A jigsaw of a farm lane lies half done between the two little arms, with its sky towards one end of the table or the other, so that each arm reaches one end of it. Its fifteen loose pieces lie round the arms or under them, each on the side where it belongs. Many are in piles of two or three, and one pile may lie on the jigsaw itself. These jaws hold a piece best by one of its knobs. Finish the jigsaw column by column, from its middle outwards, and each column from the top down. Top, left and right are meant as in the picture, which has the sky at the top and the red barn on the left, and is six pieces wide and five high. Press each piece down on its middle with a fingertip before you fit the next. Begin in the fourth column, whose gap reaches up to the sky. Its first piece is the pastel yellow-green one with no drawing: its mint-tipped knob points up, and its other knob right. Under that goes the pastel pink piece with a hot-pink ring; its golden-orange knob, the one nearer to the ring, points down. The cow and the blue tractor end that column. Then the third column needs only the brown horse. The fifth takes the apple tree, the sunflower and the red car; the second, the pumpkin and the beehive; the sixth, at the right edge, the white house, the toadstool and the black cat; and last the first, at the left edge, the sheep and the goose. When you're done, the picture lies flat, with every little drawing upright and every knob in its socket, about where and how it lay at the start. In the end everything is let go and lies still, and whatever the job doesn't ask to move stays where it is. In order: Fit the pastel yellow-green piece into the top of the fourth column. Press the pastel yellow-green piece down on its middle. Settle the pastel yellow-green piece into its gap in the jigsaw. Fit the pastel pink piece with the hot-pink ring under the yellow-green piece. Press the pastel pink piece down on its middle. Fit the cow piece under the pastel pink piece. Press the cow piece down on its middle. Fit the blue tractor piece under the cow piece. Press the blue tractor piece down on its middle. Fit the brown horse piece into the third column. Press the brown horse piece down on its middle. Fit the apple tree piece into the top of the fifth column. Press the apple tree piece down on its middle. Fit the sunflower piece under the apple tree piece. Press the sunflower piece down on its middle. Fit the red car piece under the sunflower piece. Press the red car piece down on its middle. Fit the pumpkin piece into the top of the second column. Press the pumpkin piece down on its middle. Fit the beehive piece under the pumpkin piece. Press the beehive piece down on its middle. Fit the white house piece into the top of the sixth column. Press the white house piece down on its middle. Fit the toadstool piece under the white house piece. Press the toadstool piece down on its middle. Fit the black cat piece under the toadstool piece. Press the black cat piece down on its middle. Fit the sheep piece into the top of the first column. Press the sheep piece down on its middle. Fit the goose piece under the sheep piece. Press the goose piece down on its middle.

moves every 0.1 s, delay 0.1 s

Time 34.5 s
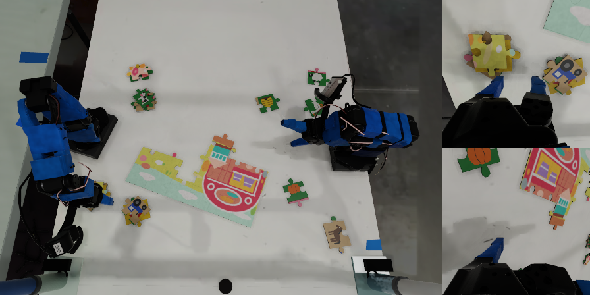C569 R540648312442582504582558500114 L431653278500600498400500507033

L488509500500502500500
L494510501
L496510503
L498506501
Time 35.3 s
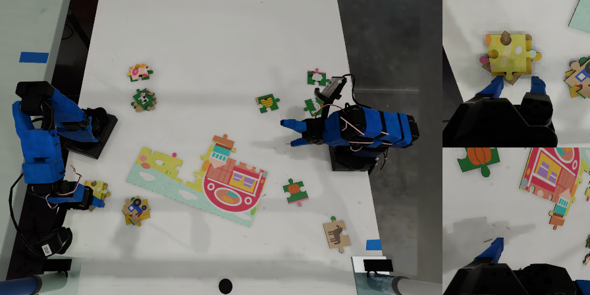C569 R540648312442582504582558500114 L427657278499600498400500509033

L499507500501499500495
L499507500501499500489
L500507501500499500489
L500504501500500500489
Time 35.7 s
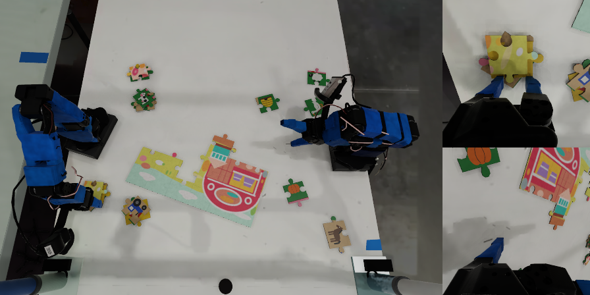C569 R540648312442582504582558500114 L427660278499600498400500508021

L500500500500500500489
L500500500500499500490
L500500501500499500492
L500500501500500500494
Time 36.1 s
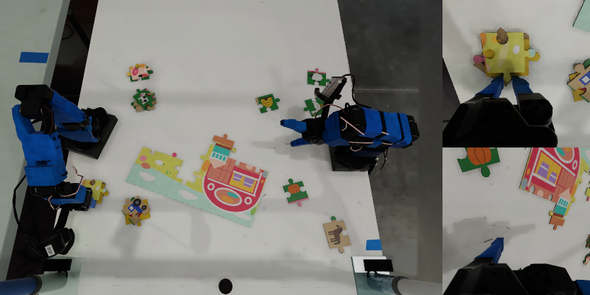C569 R540648312442582504582558500114 L427660278499600498400500508008

L500500501500500500495
L500501501501500500495
L500501501501500500495
L502491498500500500509
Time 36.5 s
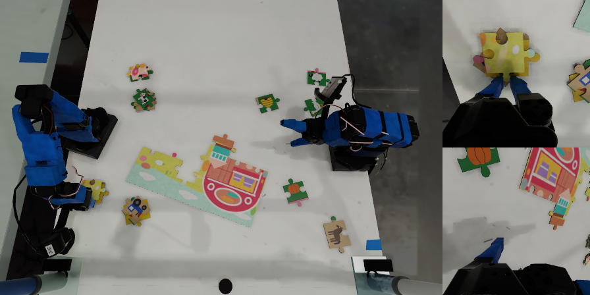C569 R540648312442582504582558500114 L427660278499600498400500508007

L504483497500501500500
L511481496499510500500
L518482495498518500500
L526490498499524500500
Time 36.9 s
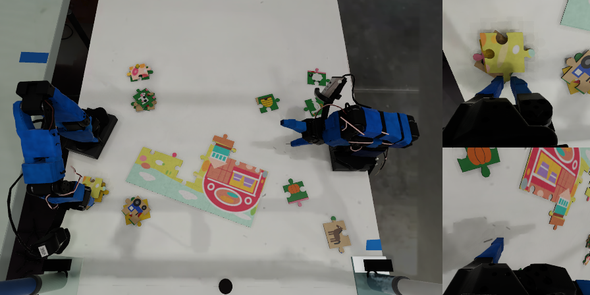C569 R540648312442582504582558500114 L430654279499600501403499523008

L529497498498529500500
L531500502499530500500
L531499504499531500500
L532499507499532500500
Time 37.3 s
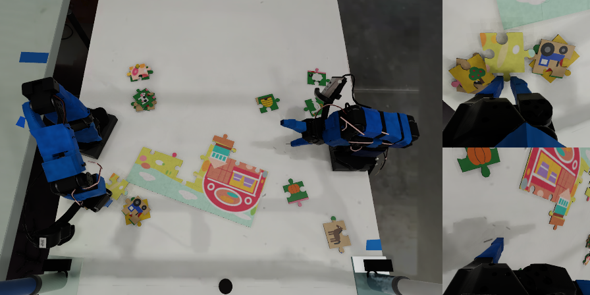C569 R540648312442582504582558500114 L442653279499600500424500565008

L531499509500532500500
L530500511500531500500
L531499512500531500500
L530499515500531500500
